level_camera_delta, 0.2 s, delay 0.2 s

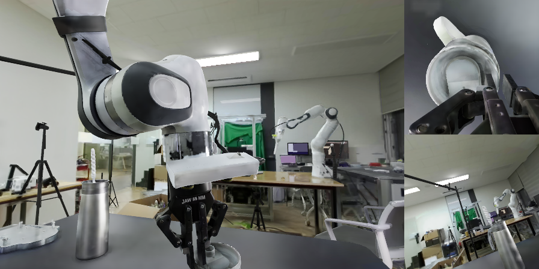R -10 185 361, 8 100 4, -91 9 -40, 17. Camera 333, 0 -8 100, 100 0 0

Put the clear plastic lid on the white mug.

R499463500500500501499
